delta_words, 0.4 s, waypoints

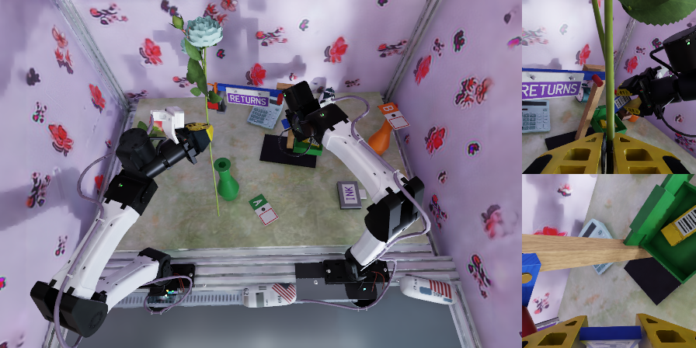R 98 668 588, -4 71 71, 40 66 -64, 30. L -146 558 465, 74 4 68, 65 -33 -69, 4. Camera 942, -2 86 51, 100 2 0

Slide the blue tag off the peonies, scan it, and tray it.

R right 64 down 73 away 10 tipnear 21 cw 15 tipleft 7 close 11 L right 101 up 45 near 32 cw 30 tipright 14 close 4
